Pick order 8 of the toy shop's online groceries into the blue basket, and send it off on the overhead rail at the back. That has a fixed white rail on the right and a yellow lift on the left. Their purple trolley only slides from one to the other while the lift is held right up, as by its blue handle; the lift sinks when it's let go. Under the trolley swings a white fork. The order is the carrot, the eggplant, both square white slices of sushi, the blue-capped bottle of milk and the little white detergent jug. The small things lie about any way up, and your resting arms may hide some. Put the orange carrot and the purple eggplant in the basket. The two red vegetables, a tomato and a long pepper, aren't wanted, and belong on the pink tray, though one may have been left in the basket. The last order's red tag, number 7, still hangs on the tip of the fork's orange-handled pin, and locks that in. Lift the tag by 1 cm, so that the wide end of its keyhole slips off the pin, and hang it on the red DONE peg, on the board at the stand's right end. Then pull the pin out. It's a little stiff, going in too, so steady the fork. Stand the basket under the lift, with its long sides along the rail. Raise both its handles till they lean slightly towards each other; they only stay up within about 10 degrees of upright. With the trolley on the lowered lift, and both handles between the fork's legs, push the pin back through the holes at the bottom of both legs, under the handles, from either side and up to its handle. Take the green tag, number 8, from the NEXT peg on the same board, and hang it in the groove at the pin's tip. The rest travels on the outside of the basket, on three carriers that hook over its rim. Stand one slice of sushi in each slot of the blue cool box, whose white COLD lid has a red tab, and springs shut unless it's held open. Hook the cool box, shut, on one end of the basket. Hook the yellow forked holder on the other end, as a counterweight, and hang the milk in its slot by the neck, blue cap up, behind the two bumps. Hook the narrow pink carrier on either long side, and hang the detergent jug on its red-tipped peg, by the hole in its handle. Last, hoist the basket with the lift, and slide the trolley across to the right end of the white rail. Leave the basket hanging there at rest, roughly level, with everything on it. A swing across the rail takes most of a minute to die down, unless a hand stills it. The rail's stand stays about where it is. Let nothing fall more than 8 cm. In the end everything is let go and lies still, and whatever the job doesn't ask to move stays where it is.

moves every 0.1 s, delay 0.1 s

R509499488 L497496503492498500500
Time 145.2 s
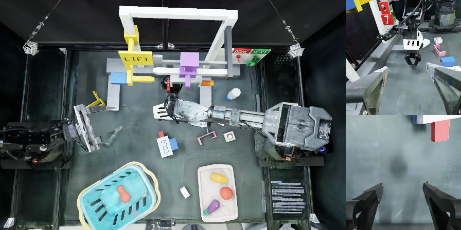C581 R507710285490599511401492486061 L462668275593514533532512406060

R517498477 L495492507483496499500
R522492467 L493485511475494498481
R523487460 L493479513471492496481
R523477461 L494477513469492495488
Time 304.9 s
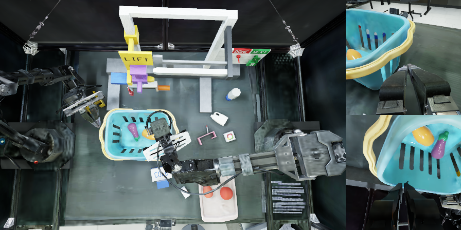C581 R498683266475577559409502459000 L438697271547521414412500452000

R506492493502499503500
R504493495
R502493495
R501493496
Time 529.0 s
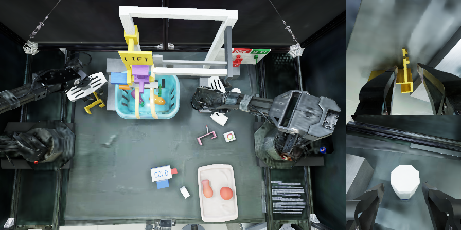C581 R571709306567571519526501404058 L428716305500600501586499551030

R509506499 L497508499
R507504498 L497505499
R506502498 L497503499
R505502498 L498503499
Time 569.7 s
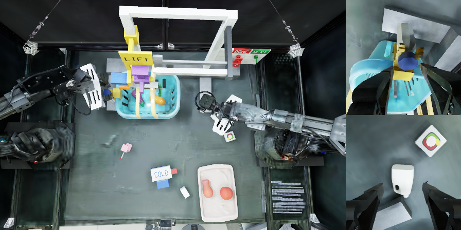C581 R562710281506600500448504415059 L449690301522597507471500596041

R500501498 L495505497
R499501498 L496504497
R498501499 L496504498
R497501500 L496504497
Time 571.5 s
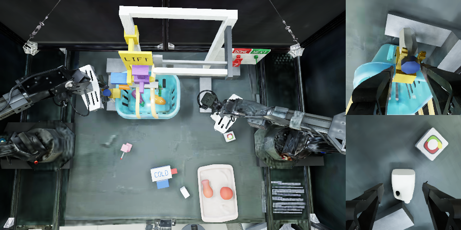C581 R562715281504600498449501414059 L447687299520598505472501596041

R502524499 L500471473504513502500
R503520499 L503488452506524505500
R503512499 L506502440507531508500
R502507499 L503510440507533510500
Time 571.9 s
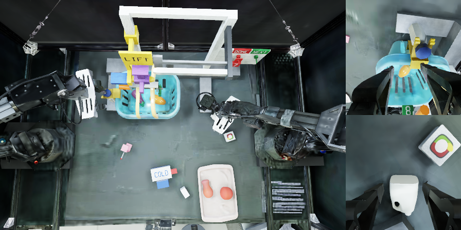C581 R562721281504600498449501414059 L448681286516598506494495600041

R502504499 L501512446508533511500
R502504499 L501513449509533510500
R502503499 L501513452510533510506
R503503499 L501515454511533510506
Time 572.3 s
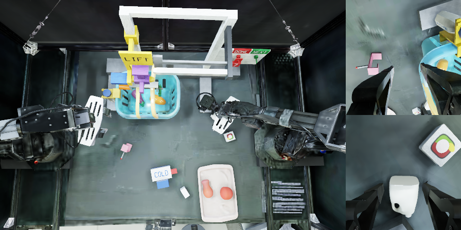C581 R562721281504600498449501414059 L449685268508599511534487593043

R502503500 L501515457513533510506
R502503499 L502515459514533510500
R502503500 L502515461515532510500
R503503499 L503516462516532510500
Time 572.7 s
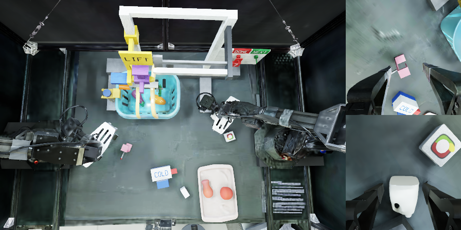C581 R562721281504600498449501414059 L450690253503597523568481571048

R503503499 L504515465517531508500
R502503499 L507514466518531507500
R502503499 L508513469519530506500
R502503499 L508514470521530506500
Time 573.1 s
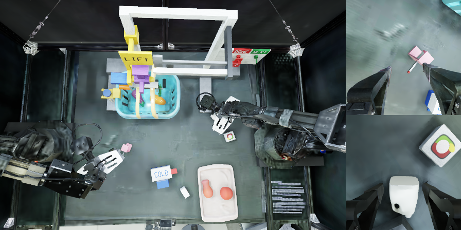C581 R562721281504600498449501414059 L451696242505591541590479537048

R503503499 L509514474522529505500
R502503500 L509515478523528504500
R501502500 L510516484524526504500
R501502500 L511516488525525504500
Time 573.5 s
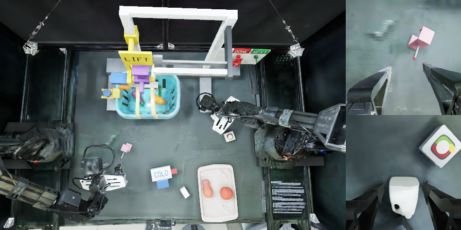C581 R563721280505600498449501414059 L453702234515578561598481500048

R502502500 L511516495527524504500
L511516501528523504500
L509515511526518505500
R501502500 L507513520523513505500
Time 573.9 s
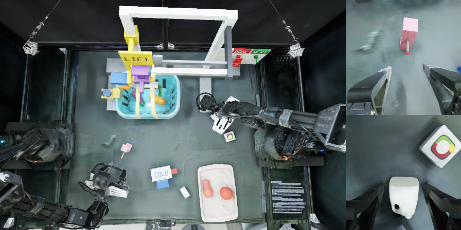C581 R563721280505600498449501414059 L457709234529558576595492470048

R502502500 L504507517515507503500
R501502500 L502501510508504502500
L500498506503501501500
L499498505
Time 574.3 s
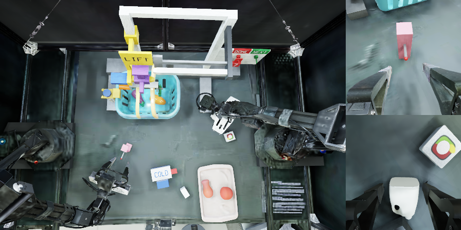C581 R563722280505600498449501414059 L458711237532550580593499463048

L500498504
L500498504
L500498504
L500498504
L500498504
L500498504
L500498503
L500498504
L500498504
R501500500500500500460 L503502512
R500499500500500500460 L506505519
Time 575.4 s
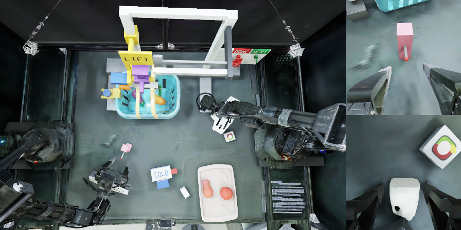C581 R563722280505600498449501414047 L458711238532549581593499463048

R500499500500500500460 L506507519
R499499500500500500462 L506507516
R500500500500500500462 L505507512
R499499500500500500462 L504506511
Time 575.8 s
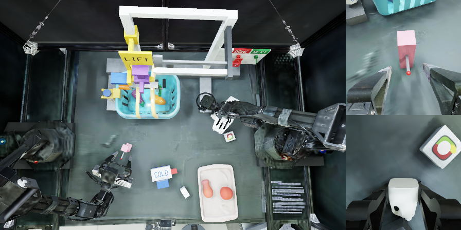C581 R563722280505600498449501414038 L460713244532549581593500463048

L504505509
L502504508
L502504508
L502504507
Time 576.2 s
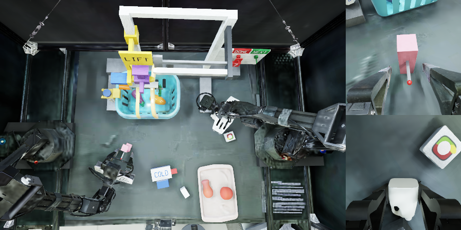C581 R563722280505600498449501414038 L461714246532549581593500463048

L503505507
L501503506
L500502504
hold
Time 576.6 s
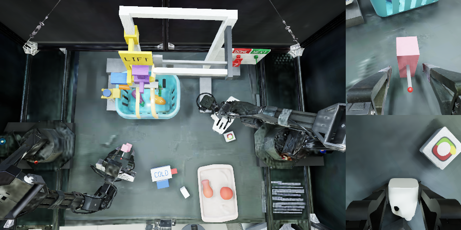C581 R563722280506600497449501414038 L462716248532549581593500463048

hold
hold
hold
hold
L500500500501500500460
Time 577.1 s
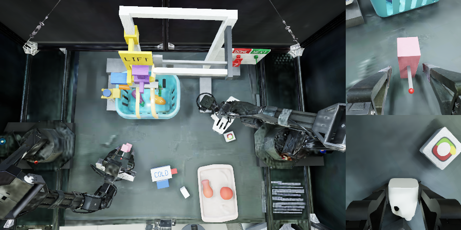C581 R563722280506600497449501414038 L462716248532549581593500463048

L500500500501500501460
L500499500501500500464
L500499499500500500477
L500500499500500500477
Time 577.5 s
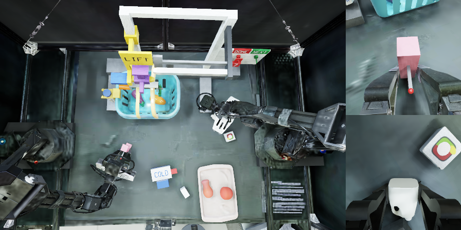C581 R563722280506600497449501414038 L461716248532549581593500463023

L500500500500500500477
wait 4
R501494500 L500492499
R500486500 L501485499
R496477494500499501490 L505473502499498500490
R491471489501498502490 L509464505497496499490
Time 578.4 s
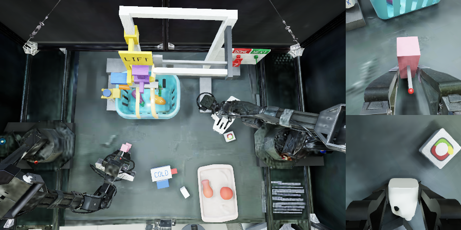C581 R563719280506600497449501414038 L461713249531549582593502463023

R484478478501495502490 L519465512495491499490
R478488470501493502490 L528470516493487499490
R476495465501491502490 L532474519492485499490
R483497475501494502490 L523481512494490498490
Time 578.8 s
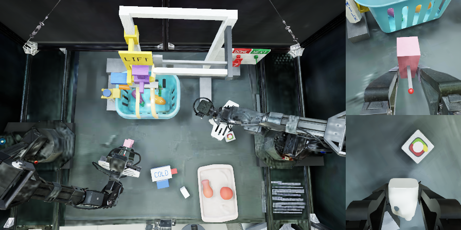C581 R557713272504600499455501411038 L468704255519553582597503475023

R483499475501494502490 L524480511493490498490
R480500473501494502490 L528477512493489499490
R476499466501491502490 L533474518492487499490
R483499475501493501490 L524481514495490498490
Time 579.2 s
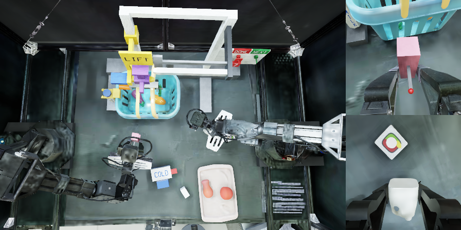C581 R551713262502600500461501408038 L476698260509559580599502488023

R485503477501494501490 L523484515495491499490
R485507478501495501490 L524484514494491499490
R486506480501495502490 L522484514495492499490
R491511487501497501490 L514490518497495498490
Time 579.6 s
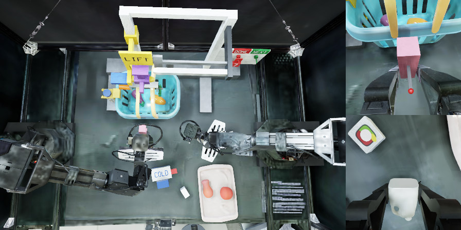C581 R546715255501600501467501406038 L482694266499563577600503499023

R496516495 L509494517
R498516498 L507496514
R500513499 L506496513
R502511498 L505495512
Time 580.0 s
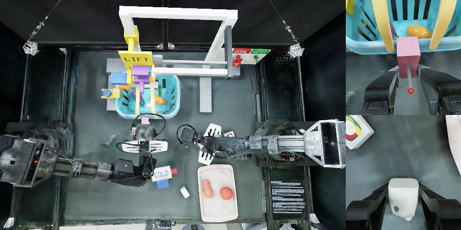C581 R544719254500600501468501405038 L483694271498564576600502501023

R504510499 L504495510
R505508498 L503495509
R505505498 L503494507
R506503498 L502494508
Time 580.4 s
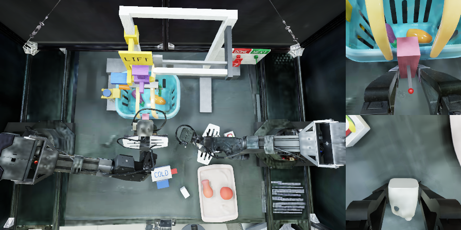C581 R543721254499600501468501405038 L483695275498565576600502501023

R506503498 L503493509
R506503498 L503494508
R505502498 L503493506
R505503498 L503492502
